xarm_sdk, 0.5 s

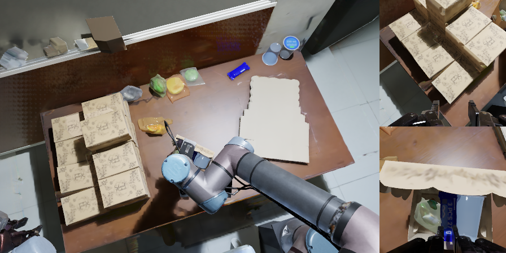R 384 29 110, 16 -12 -98, -62 -79 0, 14. L 314 509 304, 22 -20 -96, -67 -74 0, 45. Camera 215 66 1146, 28 -9 -95, -30 -96 0
right.set_servo_cartesian([383.8, 29.4, 110.4, -179.9, -11.8, -38.3])
right.set_gripper_position(135)
left.set_servo_cartesian([314.3, 509.0, 304.3, 180.0, -17.1, -42.3])
left.set_gripper_position(434)

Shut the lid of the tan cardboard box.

right.set_servo_cartesian([376.7, 30.4, 208.1, -179.8, -2.6, -42.1])
right.set_gripper_position(0)
left.set_servo_cartesian([314.3, 509.0, 304.2, 179.9, -17.1, -42.3])
left.set_gripper_position(438)
